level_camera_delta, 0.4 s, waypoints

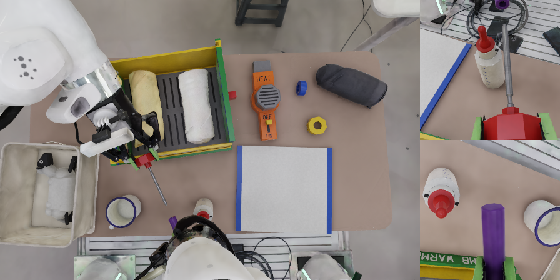R -68 546 -176, -23 97 -11, -87 -26 -41, 17. L -146 552 -12, 33 62 -71, -90 -1 -43, 43. Camera 845, -1 100 6, 100 1 0

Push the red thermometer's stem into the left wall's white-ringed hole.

R600552603501551499483 L376524561515449492460
